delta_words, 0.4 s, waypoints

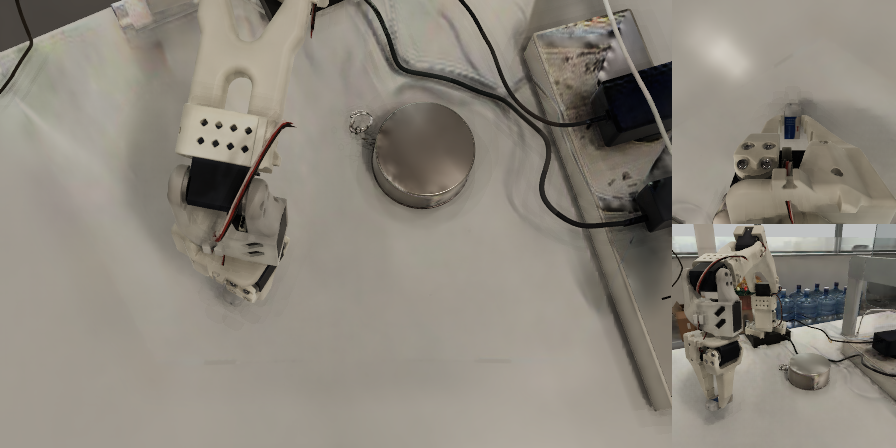R -62 620 119, -2 99 -13, -87 4 49, 15. Camera 663, 0 97 26, 100 0 0

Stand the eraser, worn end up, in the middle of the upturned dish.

R right 6 up 30 near 8 tipnear 27 ccw 6 tipleft 8 close 15
